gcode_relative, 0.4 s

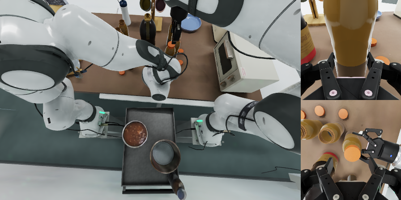R 387 -94 262, 1 1 -100, -100 -6 -1, 76. L 380 -95 91, 93 -17 -33, -17 -99 1, 59. Camera -119 -9 702, 32 2 -95, 7 -100 0

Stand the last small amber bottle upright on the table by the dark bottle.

T1 G91 G1 X-0.3 Y-0.2 Z-0.2 A0.0 B0.0 C0.0 S75.7
T2 G91 G1 X-0.7 Y0.3 Z0.2 A0.0 B0.0 C0.0 S19.0
